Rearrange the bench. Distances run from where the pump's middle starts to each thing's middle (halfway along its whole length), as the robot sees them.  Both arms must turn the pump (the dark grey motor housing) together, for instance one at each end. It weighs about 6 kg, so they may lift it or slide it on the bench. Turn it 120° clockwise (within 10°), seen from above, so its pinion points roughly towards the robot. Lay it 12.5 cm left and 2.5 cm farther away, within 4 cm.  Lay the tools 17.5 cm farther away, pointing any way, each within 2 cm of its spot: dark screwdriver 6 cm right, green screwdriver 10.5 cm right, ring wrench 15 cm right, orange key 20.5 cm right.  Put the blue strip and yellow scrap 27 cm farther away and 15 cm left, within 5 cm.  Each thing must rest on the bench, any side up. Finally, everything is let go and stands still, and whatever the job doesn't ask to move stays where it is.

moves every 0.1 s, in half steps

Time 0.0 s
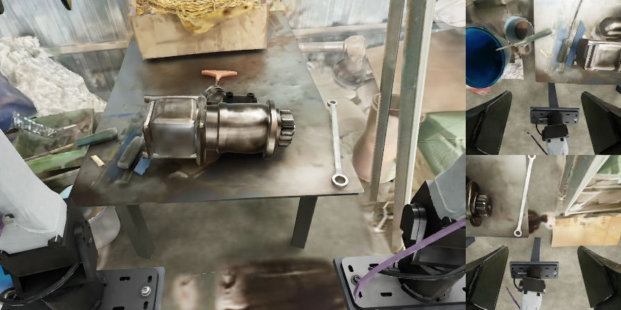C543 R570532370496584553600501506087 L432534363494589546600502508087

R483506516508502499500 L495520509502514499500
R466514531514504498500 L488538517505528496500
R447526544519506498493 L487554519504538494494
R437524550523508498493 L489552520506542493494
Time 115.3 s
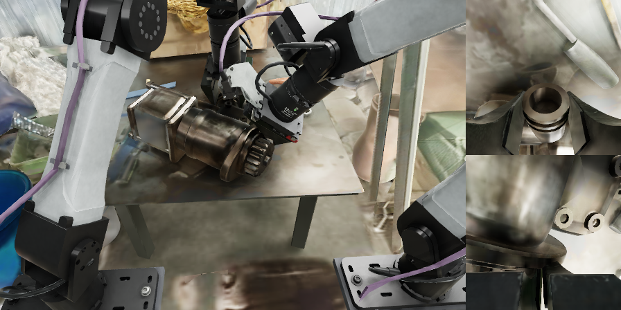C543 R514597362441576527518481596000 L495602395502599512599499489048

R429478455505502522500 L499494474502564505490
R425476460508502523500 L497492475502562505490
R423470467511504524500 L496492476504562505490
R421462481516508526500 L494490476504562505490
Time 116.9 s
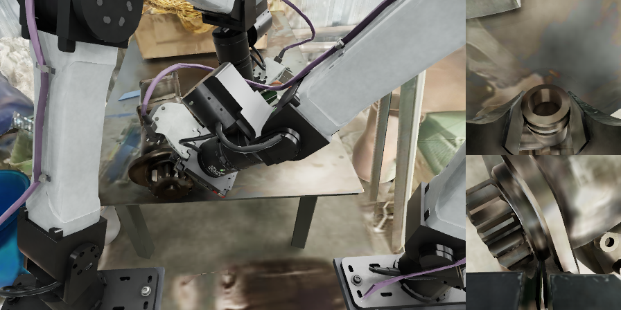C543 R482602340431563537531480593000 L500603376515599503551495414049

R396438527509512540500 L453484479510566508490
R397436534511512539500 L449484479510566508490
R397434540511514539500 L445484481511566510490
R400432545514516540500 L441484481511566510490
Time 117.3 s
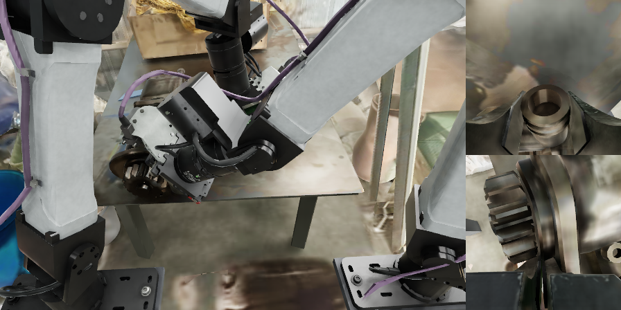C543 R472603339427558536533483593000 L498603370517599500532495405049

R401432547516518539500 L439484482513566509490
R500500500500500500500 L500500500500500500490
R500500500500500500500 L500500500500500500490
R513500501 L506500513499488503490
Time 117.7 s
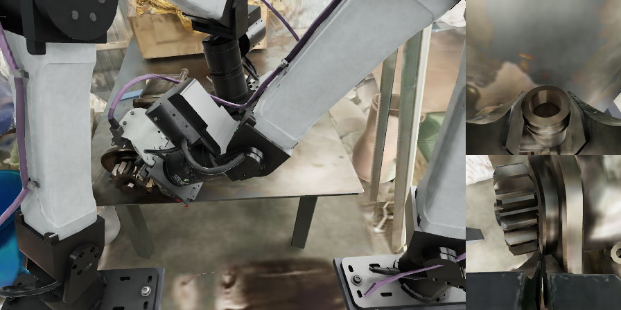C543 R469603338426556537534484593000 L497603368517599498526493404048

R511498504 L504500514503492501490
R511498506 L504500514503492501490
R511498506 L504500514503492501490
R501482506501500502500 L502496510503492501490
R488466508501500508500 L498492505504492500490
R473444508503498516500 L496494500504492500490
R457420506506496524500 L491494495503492501490
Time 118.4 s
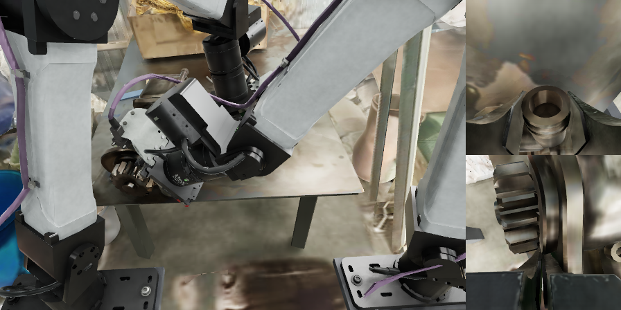C543 R469603338426556537534484593000 L497603368517599497526493404048

R442414513505502526500 L486494489503500501490
R429410517506508528500 L481494482504508500490
R421420525507514525500 L473494475503518501490
R408420529508518527500 L466494469501526502490
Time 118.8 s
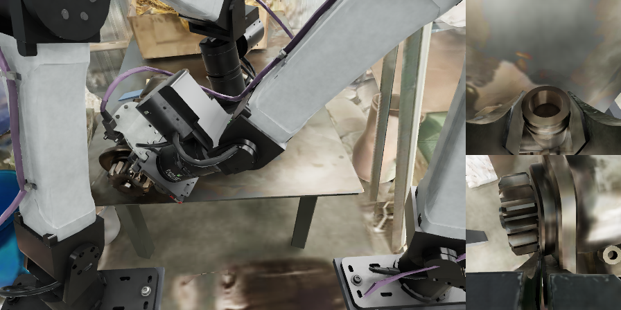C543 R466601338427557537536486592000 L496603367518598499522494403048

R401424538511524528500 L462494469500532504490
R400422545511528530500 L458494471500534504490
R401420554512530532500 L457492473500536504490
R404418559512530532500 L454492477500536504490
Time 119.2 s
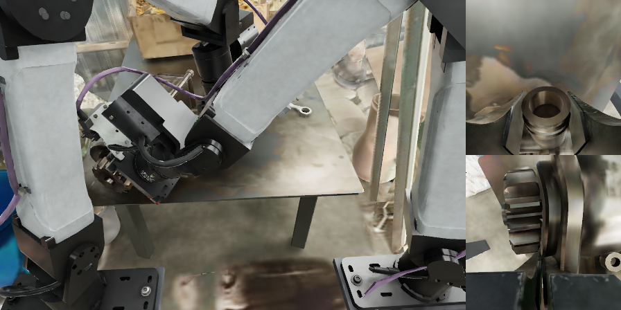C543 R459601339431558543543485589000 L494603363518598496507494400048

R411420565514530531500 L456492480500534504490
R417420564514530531500 L458492484500532504490
R431420560514524531500 L465492490502522504490
R443422554516520530500 L472490495502514504490
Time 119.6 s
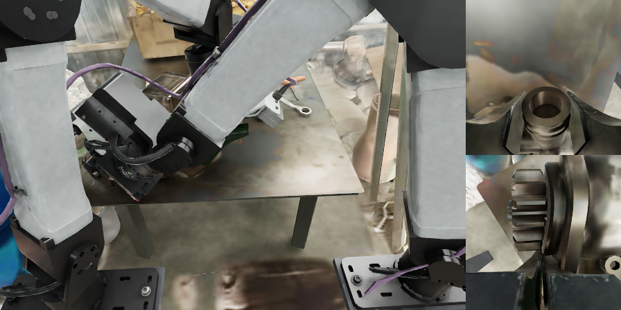C543 R453601341434558547549486586000 L491603360517598493494494400048

R459434545515516524500 L480490500502508504490
R467444539514514520500 L484490503502506504490
R470452536512512517500 L485490505503506503490
R474458534511512515500 L487490506503506503490
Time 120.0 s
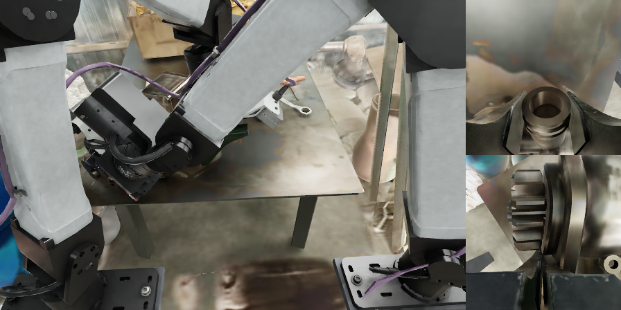C543 R453600341434558548550486585000 L491603360517598492493493400048

R476462530512510512500 L487490506502506504490
R480466529511510510500 L488490508502506504490
R482470528510510508500 L490490507502506504490
R485476524510508507500 L491490509503506503490
R487478524510508507500 L493490508503506503490
R487478524510508507500 L491490509503506503490
R487478525510510507500 L492490510503506503490
R487478525510510507500 L491490509502506504490
R488478527510510507500 L493490508503506503490
R488478527508510507500 L491490509503506503490
R488478527508510507500 L491490509502506504490
R487478525508508507500 L491490509502506504490
R487478525510508507500 L491490509502506504490
R487478524510508507500 L492490510503506503490
R487478524510508507500 L491490509503506503490
R487478525508508507500 L493490508503506503490
R487478525508508507500 L493490508503506503490
R487478525510508507500 L493490508503506503490
R487478524510508507500 L492490510503506503490
R487478524510508507500 L493490508503506503490
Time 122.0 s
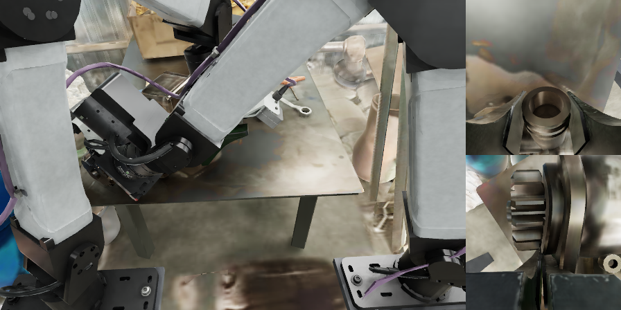C543 R453600341434558549551486585000 L491603360517598492493493400048

R509486505505502498500 L496490511503506503525
R531496486504496489500 L500490511503506501525
R540498482502494486500 L501490513503504501523
R540480473501486493500 L499492522508500503500
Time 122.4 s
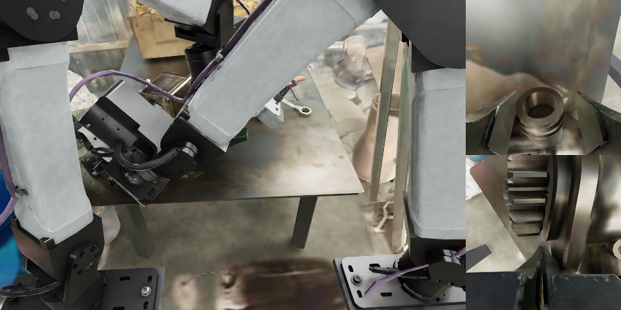C543 R457603339437562547549484586000 L491603358517598488490490401071

R533456467503480501500 L500490524510498502500
R542446457500474504514 L499466522510496502500
R546438451499470507508 L500442520510496502500
R538442454499470507506 L501434517510496502500
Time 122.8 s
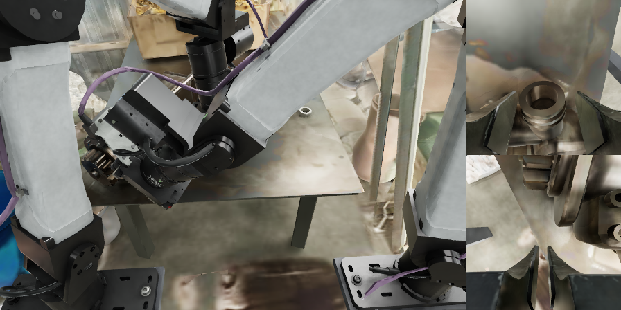C543 R466599333433563540540486590009 L491600359515598488490490401072

R542450472496480506513 L499418516509496500500
R549458487495490504516 L498404514508496499500
R556464497493496503511 L499394516509496496500
R561462503492500501519 L495390522508496499500
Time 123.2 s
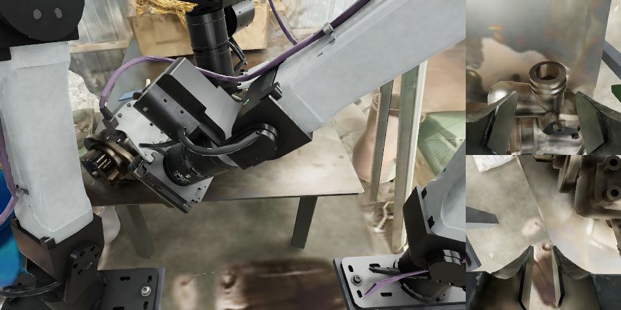C543 R474595329431564534535489593022 L491591362514598489490490401072

R566460510492504501519 L487390524504496500500
R556466507494504501512 L486408522
R556470503492504501519 L467426515505490506500
R556474503491504500518 L449440503508482512500
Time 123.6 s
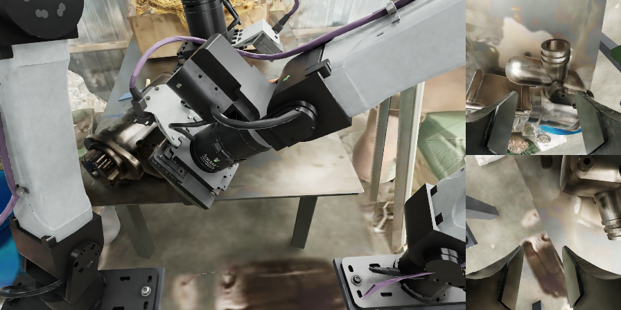C543 R484590330432566533538493592053 L488576366514599492493493400072

R559476504491506500511 L442438507512478512500
R568470504491506500519 L433448517525468511500
R578468502489508500519 L426458525535460510500
R571466505489506500522 L417464525540454510505
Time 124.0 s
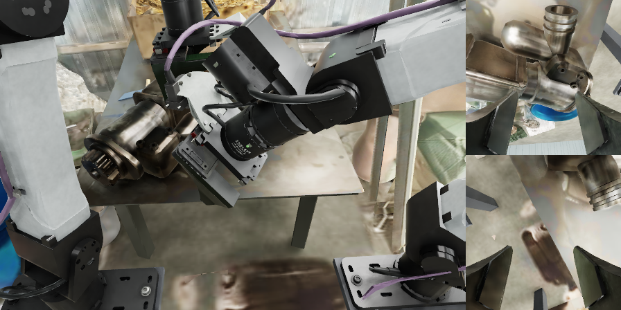C543 R494587331434567533542497591079 L476572367506600496506496400072

R559468504492504501511 L415468530544452511505
R529478502496502502506 L415468536548450509500
R510484502 L415468536549450511500
R499486503 L445468534542462505500
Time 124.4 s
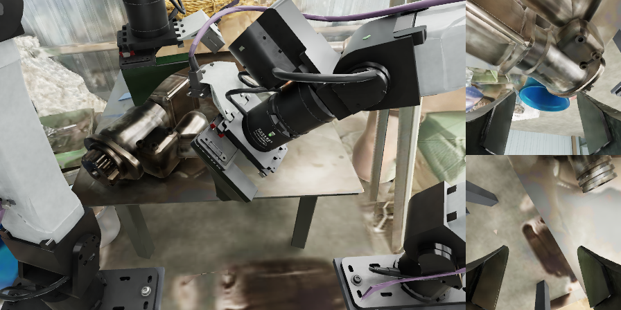C543 R500585331435569533545500589086 L461571368498600508526508404076

R495484504502498505500 L445466534544464504500
R494482505502498505500 L438468533546462505500
R494482505503498507500 L447470528541466503500
R494482507503498507500 L440464532546464504505
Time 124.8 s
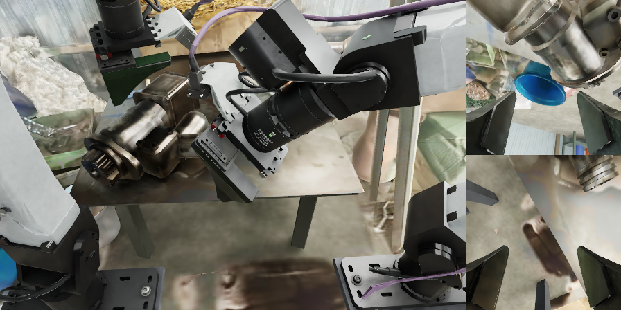C543 R500585331435569532545500589086 L451570368492598516539518410077

R494482507504498505500 L435462536548462504505
R494482507504498505500 L449468532543468503500
R494482507504498505500 L441462534547466503500
R494482507505498506500 L435462536552464503500
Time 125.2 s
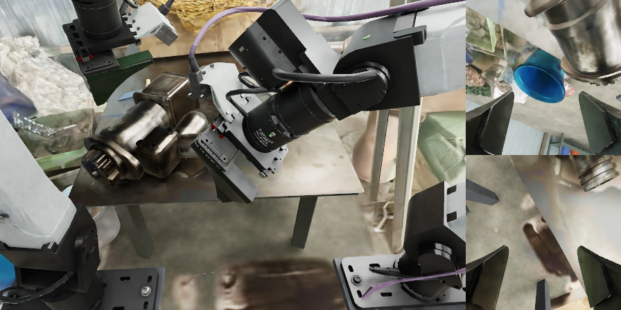C543 R500585331435569532545500590086 L441569368487596523551527418081

R494482507505498506500 L447464533547468503500
R494482507505498506500 L438458537550466504500
R494482507505498506500 L438458542554466502500
R494482507505498506500 L448462537548470500500
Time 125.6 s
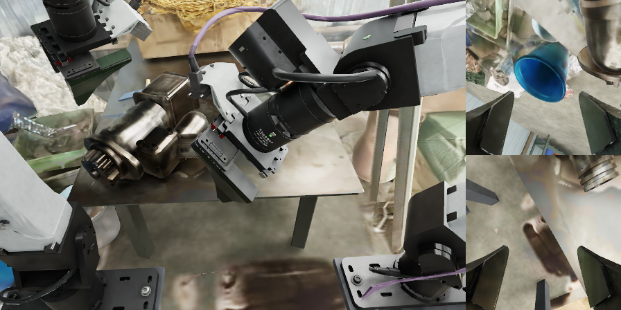C543 R500585331435569532544500590086 L431568368481593531561535429081

R494482507504498505500 L447458537550470499505
R494484507502500505500 L455456542551474501505
R494488507 L455456540550474499500
R494490507 L463456539546478499500
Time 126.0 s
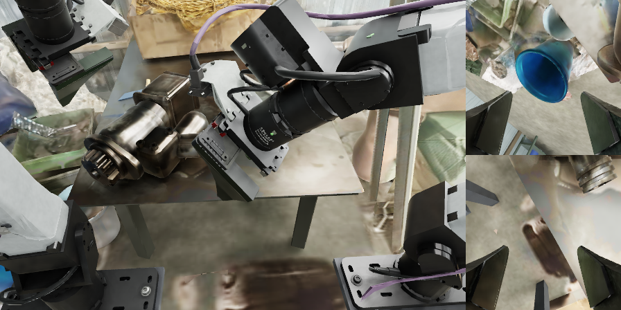C543 R500584331435568532544500590086 L422567369477590536569542440085

R494488505 L470456540544482500500
R494488505 L475458538542484501500
R494488505 L479458536539486500500
R494490505 L481458535539486500500
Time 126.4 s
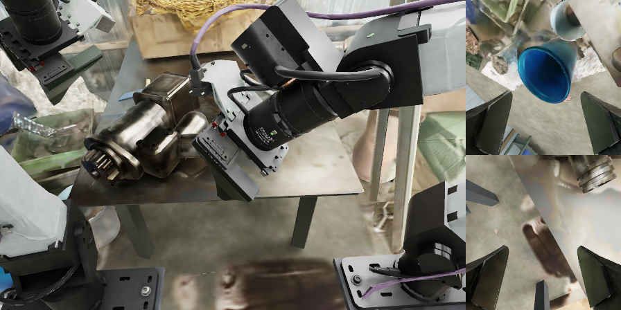C543 R500584331435568532544500590086 L418567369474588539572545447085

R494488505 L483456536539488500500
R494490505 L485458535539488500500
R494490505 L491460533535490500500
R494490505 L498462529531494501500
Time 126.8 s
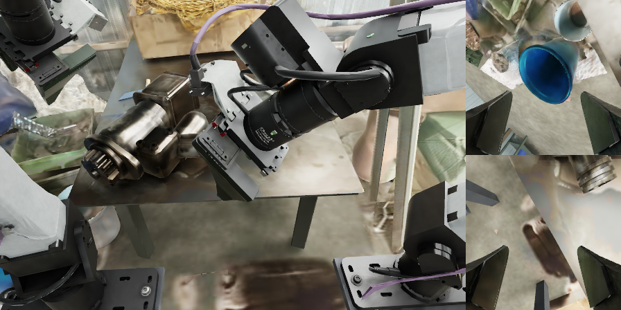C543 R500584331434568532544500590086 L415567369473587540573546450085

R494490505 L501462530529494500500
R494490505 L501462530529494500500
R494490505 L501462530529494500500
R494490505 L501462530529494500500
R493490503 L501462530529494500500
R493490503 L501462530529496500500
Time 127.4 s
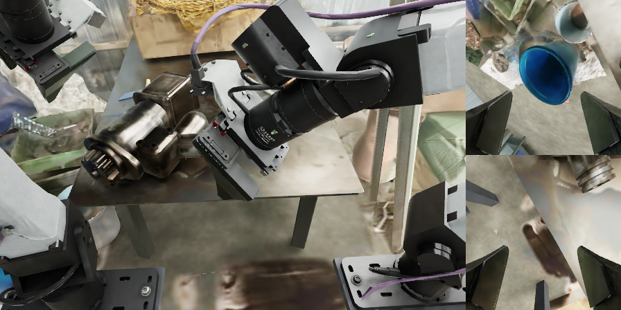C543 R500584331435568533544500590086 L415565369472586543575548453085

R493490503 L502468528525498502500
R493490503 L500480524516500501500
R493490503 L500490520512500501500
R493490503 L501494517509500500500
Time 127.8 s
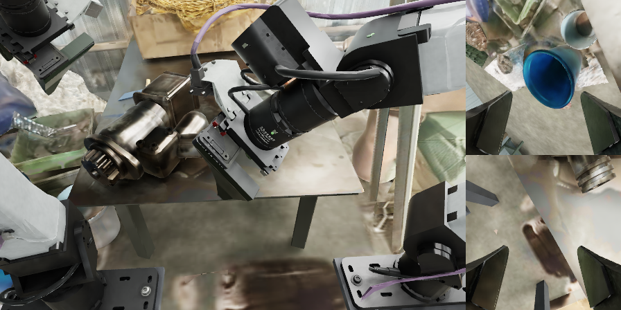C543 R500584331435568533544500590086 L415563370472583547575550457085

R493490503 L501494517509502500500
R495490502 L500494515507502501500
R495492502 L500494515507502501500
R496494502 L500494515507502501500
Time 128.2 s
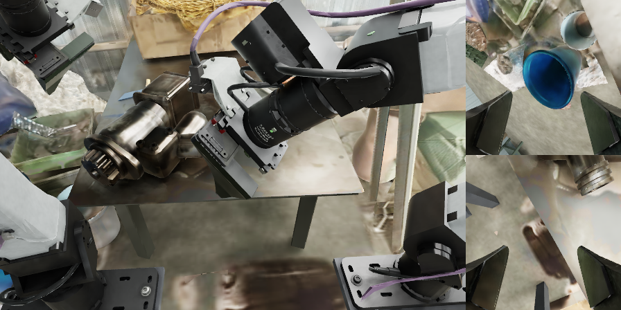C543 R500583332434567533544500590086 L415563371472583548575550457085

R498496501 L500494515507502501500
L500494515507502501500
L500494515507502501500
L500494515507502501500
L499494513507502501500
L500496511
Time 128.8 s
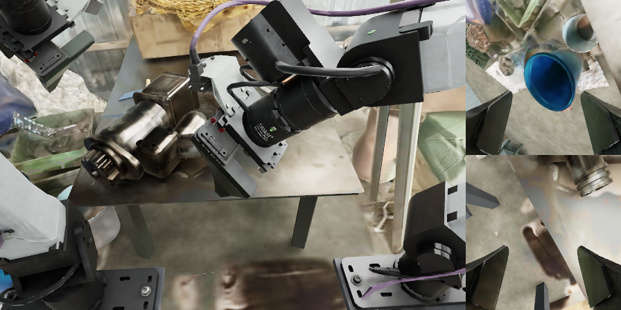C543 R499583332433567533544500590086 L415562372472582550575551458085

L501498506
hold
hold
hold
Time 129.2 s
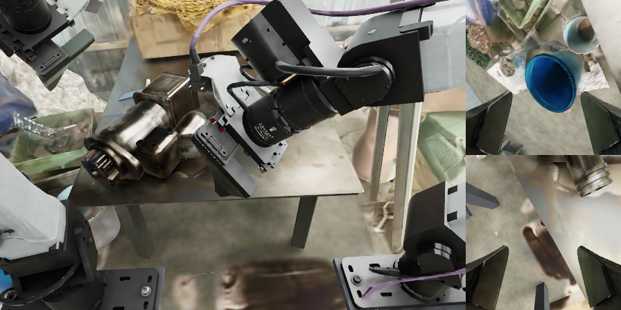C543 R499583332433567533544500590086 L415562372472582550575552458085

hold
hold
hold
hold
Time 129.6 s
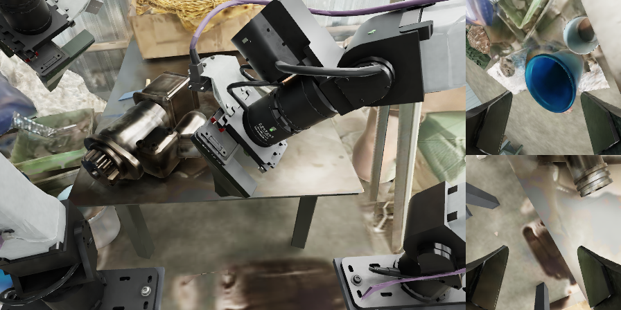C543 R499583332433567533544500590086 L415562372472582550575552458085

hold
hold
hold
hold
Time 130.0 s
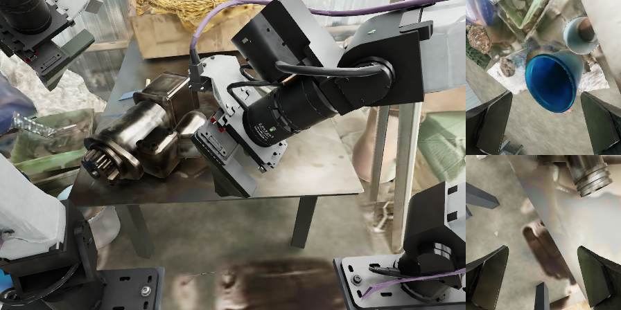C543 R499583332433567533544500590086 L415562372472581551575552458085

hold
hold
